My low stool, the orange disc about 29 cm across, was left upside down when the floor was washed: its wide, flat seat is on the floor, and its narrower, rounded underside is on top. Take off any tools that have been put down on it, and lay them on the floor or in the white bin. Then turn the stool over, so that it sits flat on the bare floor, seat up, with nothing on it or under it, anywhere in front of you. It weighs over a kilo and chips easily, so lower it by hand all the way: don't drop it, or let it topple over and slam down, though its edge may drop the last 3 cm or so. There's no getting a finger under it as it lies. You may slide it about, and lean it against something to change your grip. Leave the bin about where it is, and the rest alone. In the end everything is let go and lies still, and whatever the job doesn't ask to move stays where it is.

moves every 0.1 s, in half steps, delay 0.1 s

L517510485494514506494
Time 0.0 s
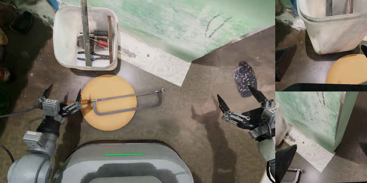C586 R584619257480557580596495527101e593565109 L449660257512557581599500485101e425584113

L535520473488528512493
L544522465485532514488
L545522467485532514492
L546520468486534513489
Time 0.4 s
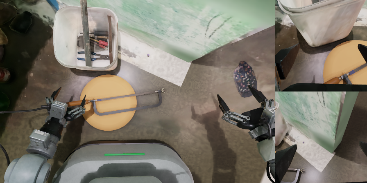C586 R584619257480557580596495527101e593565109 L455664251521566572594506467092e417582116

L545520469486534513492
L545520467486534513488
L546518468486534513492
L546520468487532514489
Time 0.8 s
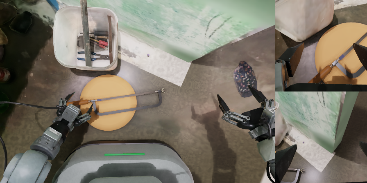C586 R584619257480557580596495527101e593565109 L463669243530575558582510444079e406582123

L546520471487532514492
L548522467486534513488
L546522468486534513492
L545526467486534513488
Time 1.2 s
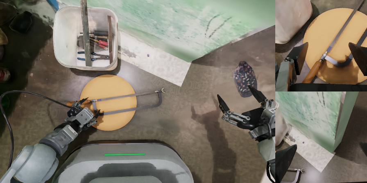C586 R584619257480557580596495527101e593565109 L471674235534584542565511425066e398586133

L543528470486534513492
L538532471485532514488
L536534474484526512492e585562499
L518520492492516507495
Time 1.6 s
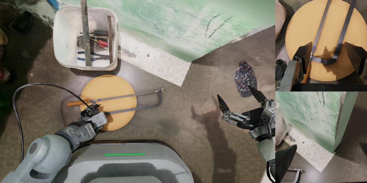C586 R584619257480557580596495527101e593565109 L478680228533591524543508410053e405595138

L517520490494516506492
L518526483491520508493e517526529
L519524484491520508495e527530526
L512514493495510503500
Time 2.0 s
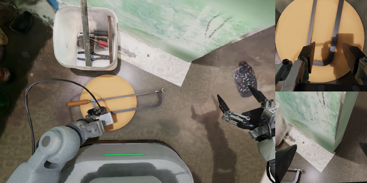C586 R584619257480557580596495527101e593565109 L481684226530594514531504405044e410601142

L509512495495508503493
L509516492494510506493e529518506
L509516495496510505495e540518497
L509512492495508503500
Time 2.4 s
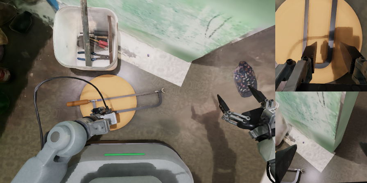C586 R584619257480557580596495527101e593565109 L483687224528596509523502403037e414604145

L501514495496508505500
L507512496496510505500e532514500
L505512493495508503500e543514491
L507506496
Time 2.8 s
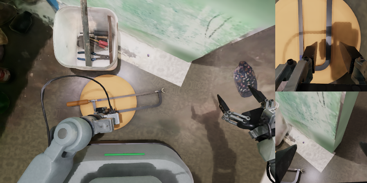C586 R584619257480557580596495527101e593565109 L484689224525597504517500401037e418607146

L496506498
hold
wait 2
L498530497
L498554497
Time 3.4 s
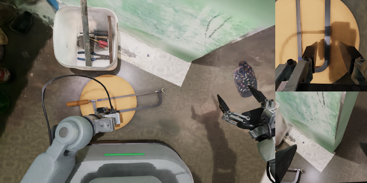C586 R584619257480557580596495527101e593565109 L485690223526597503516499401037e422608145

L497544490
L496536493498500501494e523502489
L499536498500502500494e526504489
L497538495
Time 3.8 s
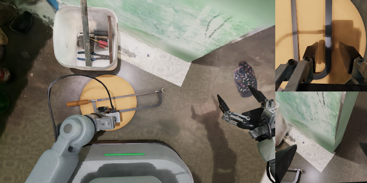C586 R584619257480557580596495527101e593565109 L484699223526597503515499401034e425608144

L495528496
L498522497
L500518500
L500516500
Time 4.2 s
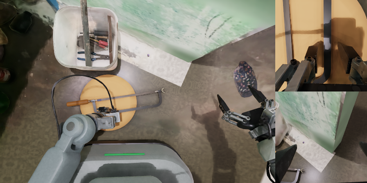C586 R584619257480557580596495527101e593565109 L484704222526597503515499401031e427609144

L501514502
L501514502
L499512503
L498510501
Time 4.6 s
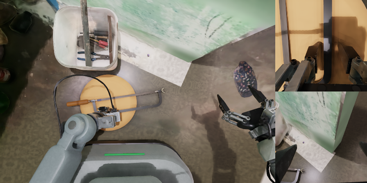C586 R584619257480557580596495527101e593565109 L484707222526597503515499401031e428609144

L498506501
hold
hold
hold
L501504502500498500489
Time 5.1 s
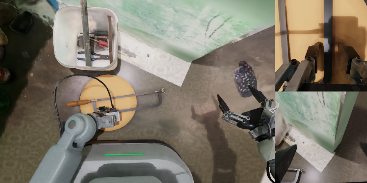C586 R584619257480557580596495527101e593565109 L484708222526597503515499401031e428609145

L501504502500498500489
L500502500500500500472
L498500501503500501477
L497498499500500500488
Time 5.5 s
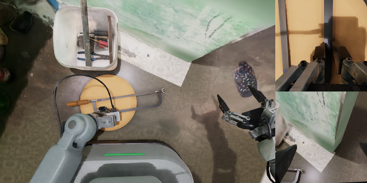C586 R584619257480557580596495527101e593565109 L484708222526597503516499401014e428609144

L497496499500500500488
L497498499500500500488
L498490501
L498482501
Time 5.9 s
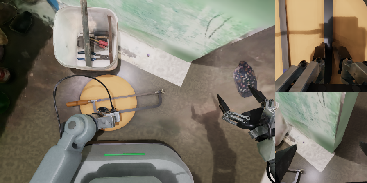C586 R584619257480557580596495527101e593565109 L484708221526597503516498401014e428609144

L500468504
L502458508
L502452508
L504450507
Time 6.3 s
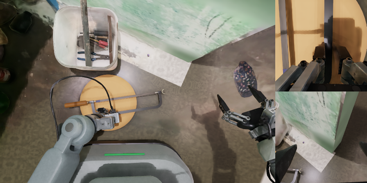C586 R584619257480557580596495527101e593565109 L483702221525597502516498401014e426608143

L506468506
L506486506
L502494503
L502496503
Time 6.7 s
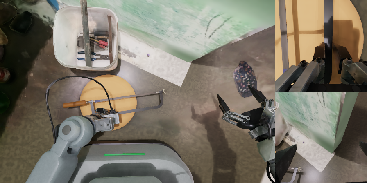C586 R584619257480557580596495527101e593565109 L483698222526597503516498401014e425608143

L501496502
L501498502
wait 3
R488516495499494498500 L470500497
R474532492499486498500 L442498492500496500490
R468544489496482498500 L422500493499492503490
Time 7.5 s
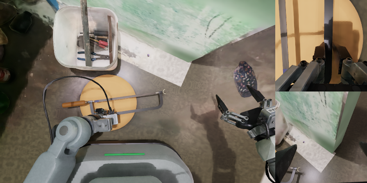C586 R583620257480557580596494529101e593564110 L482697221527596503515499401014e424607142

R483530491497490499500 L454500497
R483526491497490499494 L454500497
R476536491496486498494e530490515 L440498493502496499490
R471542489496484498495 L419500492501492502490e483474471
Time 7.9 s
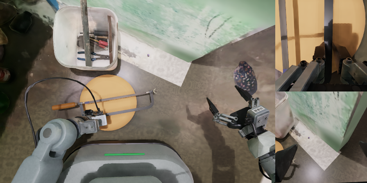C586 R577627256472559576592493539099e598563112 L470697220526596504519499402014e419603138

R483528491497492499500 L452500493e496486481
R483528491497490499500 L453500495
R475534494498486497500 L440498493500496500490
R472542491496484498500 L417500493499492503490
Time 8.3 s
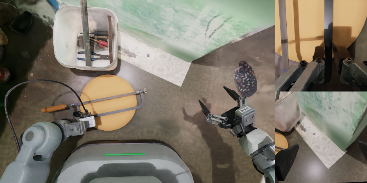C586 R573633254466560572588493547096e603562115 L458697218526596505522499402014e416599134

R483524494498490501500 L452502493
R483526494499490498494 L451504492
R474534492498486497494 L439502487500496500490
R469540490496484498495 L415502485499494503490
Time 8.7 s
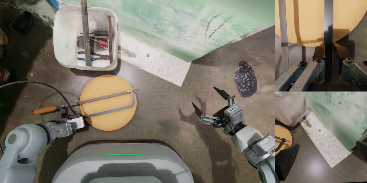C586 R568639253461562568583492555093e607563118 L448697217526596505524499403014e412595132

R484524496497490499500 L449502488
R484526496497490499500 L450504485499496503490
R477534493499486498500 L441502479500494500490
R471540489499484498500 L419504473498492501490
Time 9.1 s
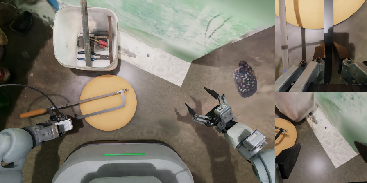C586 R563645251456564563578492563090e611565123 L437696215526596506527499404014e409591129

R483526494497490499500 L449504484e481478491
R477534493496486498494 L452504482499484503490e496478481
R465550488498480497494 L447502473500470500490
R473536490497486499495 L456504472498478501490
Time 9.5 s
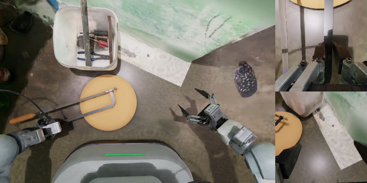C586 R558652250450565557570491571087e614567128 L427697211525596509536499407014e408587125

R473538490496486498495 L456504472500478500490
R463550489497478495500 L450502469502468499490
R473536490497484499500 L457504470498476501490
R477536493497486499500 L457504467498476501490
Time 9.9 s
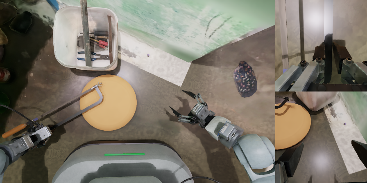C586 R552660248445567550561491578081e617570134 L420697207524596514551500414014e412584119

R466550490498480497500 L448502463500470500490
R474536492498486497500 L454506462498478501490
R474536492496486498494 L455506463498476501490
R466550490496480498494 L449506460499468498490
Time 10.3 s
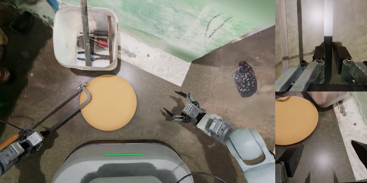C586 R546668246441569542551492585080e619576141 L411698200521596518566499425014e418581114

R475538494498486497495 L454508462497476499490
R474538492498486497495 L464508470500476500490e511488487
R462550487496480498500 L470508476502468499490e519488484
R474536492497486499500 L474510471498478501490
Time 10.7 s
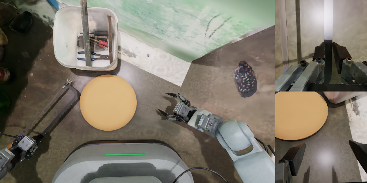C586 R541676244439571535542492591074e618580147 L406698196519596522577499436014e422579111

R475538494497486499500 L477510476498478501490
R466552490498480497500 L473510481500468500490
R473536493498486497500 L478510483500478500490e505492493
R474538492496486498494 L478512483500478500490e499490494
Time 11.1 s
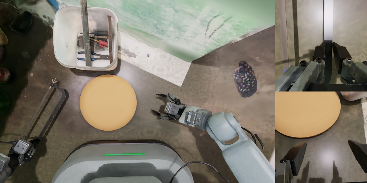C586 R534685242436572525529493595072e616587153 L402700191515596524588499453014e428579109

R466552490496480498494 L476518475500470500490
R475538494497486499495 L483516475498478501490
R478538494498486497495 L481520483498484501490e496498500
R474546492497482495500 L479524492500482500490e488500503
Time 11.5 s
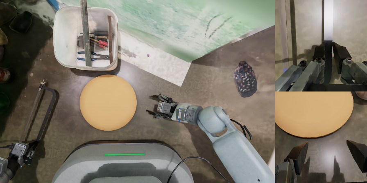C586 R528693240435574516517495598066e612594160 L399703188510596527595499469014e430579108

R473536493497486499500 L487526482499486498490
R482530497497488499500 L496528489
R484530493498488497500 L498528497e481502507
R484526496499490498500 L498526497e474498506
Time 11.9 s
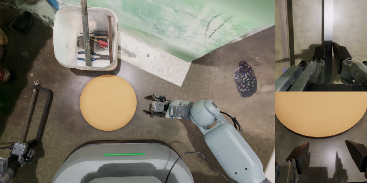C586 R524700239435575508508496600063e609598166 L397707187508596528597499476014e429580109

R487522494497492499500 L498522492
R492520498499494498500 L498520492
R492514498500494500500 L496514498
R495508499 L495514496e481496504
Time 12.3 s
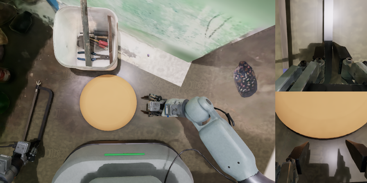C586 R521705238435576503501497600063e606601169 L397712187509596528597498476014e426580110

L495514496e477496504
L498512492
L499512494
L496512498
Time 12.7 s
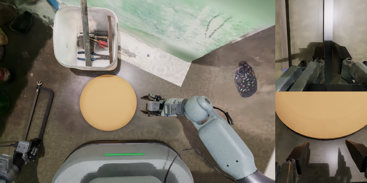C586 R521705238435576503500497600063e605602170 L397714187508596528597498476014e423580111

L496508498
L496504498
L496502498
L496502498
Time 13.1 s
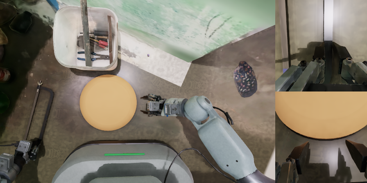C586 R521705238435576502500497600063e605602170 L397716187509596528597498476014e423581112

L495502496
L496500498e491494501
L496500498
L500500496
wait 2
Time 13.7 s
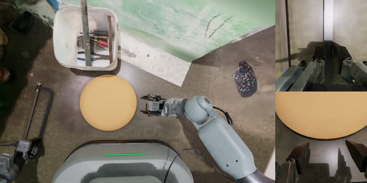C586 R521705238435576502500497600063e605602170 L396716187508596528597499476014e422581112

hold
hold
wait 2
L500504500
L500506500
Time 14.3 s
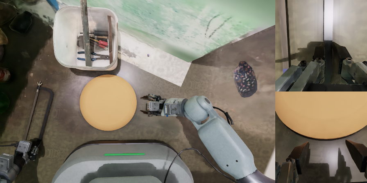C586 R521705238435576502500497600063e605602170 L397716186508596528597499476014e422581112

L499504503500500500520
L499502503500502500520
L500502500500502500516
L502504496500500500505
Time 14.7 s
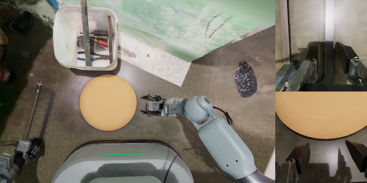C586 R521705238435576502500497600063e605602170 L396716187508596528597499476030e422581112

L502504496
hold
hold
L500456500
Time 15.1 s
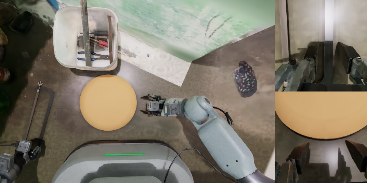C586 R521705238435576502500497600063e605602170 L396716187508596528597499476032e422580111

L500412500
L511402519498500497500
L529416534497498490500e472460488
L543450554494498482509e460492512
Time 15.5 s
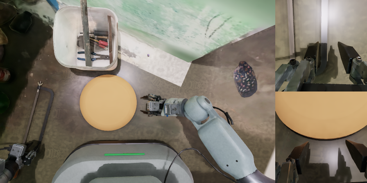C586 R521705238435576502500497600063e605602170 L399702187511596526597495478032e421574108

L549484552491500480509
L549496557493498481506
L552498553492498479506
L553500550490496478505
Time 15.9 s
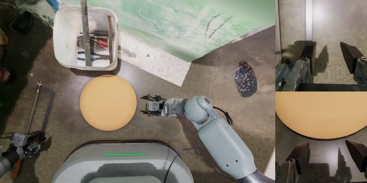C586 R521705238435576502500497600063e605602170 L407698196522595521596482480040e415576112

L548502551491496480500
L551502551492498479506
L551502551490498478505e352454591
L545506537487500482500e368458598
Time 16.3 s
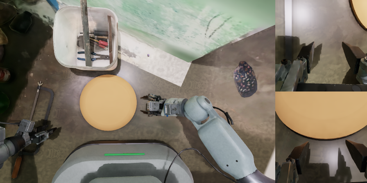C586 R521705238435576502500497600063e605602170 L420697209539591515592463485048e402580124

L549510532487500482506
L552508537488498479506
L547504544489498481500e448502593
L544506544489498481506e456504595
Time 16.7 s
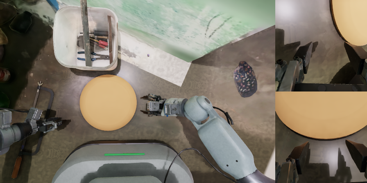C586 R521705238435576502500497600063e605602170 L430697216551585509586450490054e384576141

L547506544489498481505
L540506541490498483500
L523504528494500490500
L517504520495500491505
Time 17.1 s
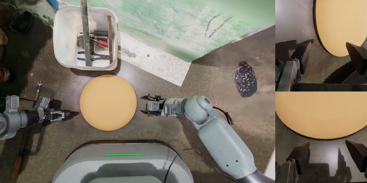C586 R521705238435576502500497600063e605602170 L440697226563577504577437496059e378579160

L524502521494498490505e494504545
L520502523495498491500
L513504518496500493500
L513502514496498493500
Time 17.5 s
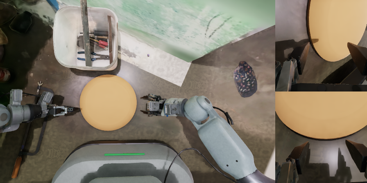C586 R521705238435576502500497600063e605602170 L444697231568573502573432499064e377580167

L512502512
L511500510498500497500
L512500509499500494500e493494532
L511502510497498495500e492492535
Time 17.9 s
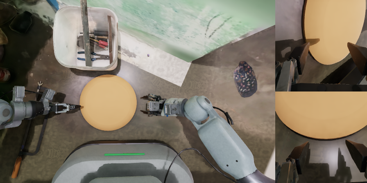C586 R521705238435576502500497600063e605602170 L447697233571570501570429500064e377581172

L506504506
L503502505
hold
hold
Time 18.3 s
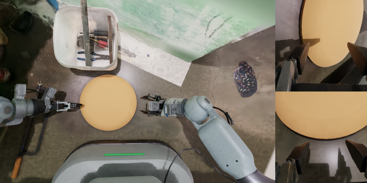C586 R521705238435576502500497600063e605602170 L448697234572569501569428502064e377581176

hold
R517502502 L505520504
R535502500 L509542507
R550504503 L506546503
R549506501 L498542501e510512533
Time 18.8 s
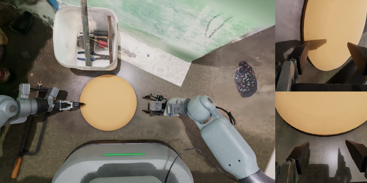C586 R524705238435576502500496600063e607601170 L449702235572569500569428502064e379584178

R547506501 L500528500e501502534
R548506500 L502518496
R548506500 L513506499
R548506500 L523500503
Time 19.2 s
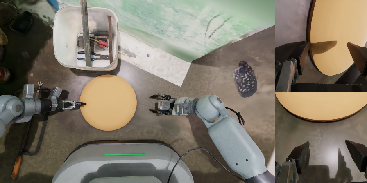C586 R533706239435576502500496600063e610599170 L450707235572569501569428502064e380585182

R547508501 L540494502e497496515
R548510500 L554492501e499498519
R547514501 L577490497501504495500
R547516501 L593488497500502493500
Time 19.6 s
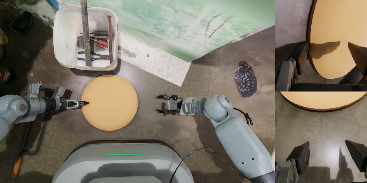C586 R541707239435576502500497600063e611597170 L453708236570572501572430503065e380585184

R545518502 L598486498500500493500
R543520503 L591484498500500493500e512514516
R528514504 L563484500500502493500e504502523
R514504504 L553488499501504495500
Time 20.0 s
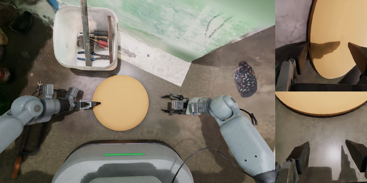C586 R549711239435576502499497600063e612597172 L467708235571571501571429503066e382588184

R504498502 L550492503
L558488501
L550484499500500493500e504502519
L540486497e500496523
